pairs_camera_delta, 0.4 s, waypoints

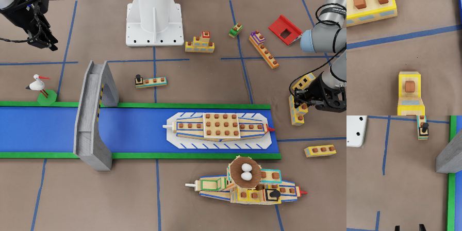R -403 -241 749, 22 38 90, 16 90 -42, 29. L 494 -39 859, -4 42 91, -99 -12 1, 32. Camera 791, 5 -42 -91

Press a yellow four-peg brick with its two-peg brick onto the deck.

R: position x=+0 y=+0 z=+0 rotation rx=+0.0 ry=+0.0 rz=+0.0 grip=+1 | L: position x=+1 y=-8 z=-18 grip=-32
